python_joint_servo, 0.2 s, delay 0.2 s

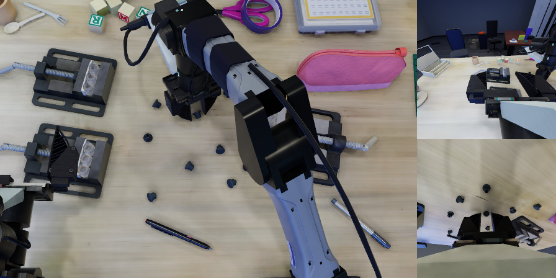R joints 29 140 119 -79 -1 2, 372 -38 14, -15 -8 -99, 45 -89 0, 33. L joints 0 0 1 -3 0 2, 261 244 182, 100 -1 -5, -1 -100 -5, 97. Camera 8 -2 859, 33 -7 -94, -1 -100 7
right.servo_j([0.498, 2.442, 2.072, -1.379, -0.010, 0.035])
right.gripper.move(0.033)
left.servo_j([-0.005, 0.000, 0.012, -0.058, 0.006, 0.042])
left.gripper.move(0.097)

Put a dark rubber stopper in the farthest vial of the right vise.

right.servo_j([0.498, 2.442, 2.072, -1.378, -0.010, 0.035])
right.gripper.move(0.011)
